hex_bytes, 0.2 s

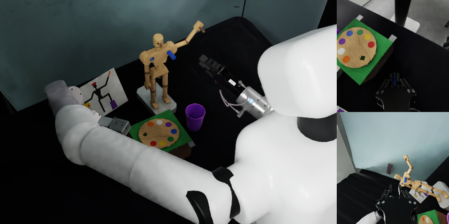R 105 826 832, -75 -26 60, 2 91 41, 24. L -151 1086 672, 46 86 -20, -40 0 -92, 19. Camera 1118, 1 79 62, 100 -1 0

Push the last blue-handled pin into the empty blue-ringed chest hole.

800800800800800800A9D8047FC8497F27FD826BF6
